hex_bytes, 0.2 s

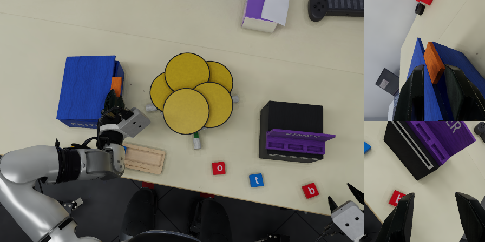R 336 696 11, -16 62 77, 67 -51 55, 43. L -156 724 238, -2 26 97, 45 87 -22, 20. Camera 846, 0 97 24, 100 0 0

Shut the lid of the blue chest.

8008008008008008007A27E587D81A82D7D389BC52
